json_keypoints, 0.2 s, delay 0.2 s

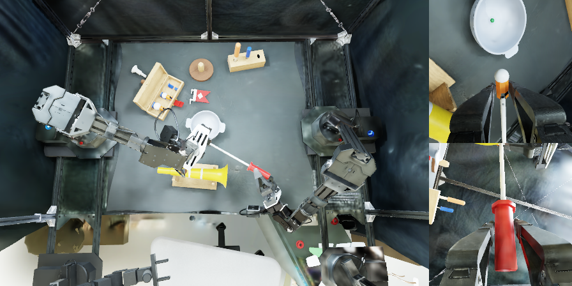R -169 -159 163, 81 55 20, -38 24 89, 21. L -69 12 164, 43 -27 -86, 74 -44 51, 14. Camera -266 -8 1058, 21 -1 -98, -1 -100 1
{"right": {"points": [-266.6, -225.1, 139.1, -161.2, -164.3, 144.6, -177.1, -154.2, 181.5]}, "left": {"points": [-119.8, 44.9, 267.4, -56.0, 4.5, 172.6, -81.6, 19.5, 155.2]}}

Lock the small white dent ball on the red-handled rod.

{"right": {"points": [-267.6, -229.3, 136.3, -165.9, -166.4, 150.9, -173.6, -161.3, 168.6]}, "left": {"points": [-119.8, 44.1, 268.2, -61.5, 6.4, 169.9, -76.3, 15.1, 159.8]}}
